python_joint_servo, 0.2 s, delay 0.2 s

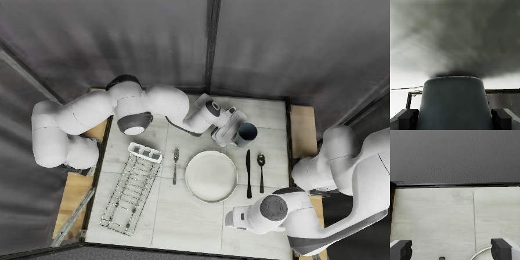R joints 3 -22 29 -154 27 137 -28, -256 -225 253, -17 -1 -99, -1 100 -1, 75. L joints 41 60 0 -81 -107 127 6, 154 -214 40, -53 -78 -34, 83 -56 -1, 70. Camera -266 -5 1234, 34 2 -94, 9 -100 2
right.servo_j([0.049, -0.376, 0.500, -2.686, 0.471, 2.394, -0.494])
right.gripper.move(0.075)
left.servo_j([0.711, 1.055, 0.004, -1.422, -1.871, 2.220, 0.099])
left.gripper.move(0.070)

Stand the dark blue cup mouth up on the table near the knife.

right.gripper.move(0.078)
left.servo_j([0.724, 1.078, -0.005, -1.391, -1.878, 2.204, 0.112])
left.gripper.move(0.078)
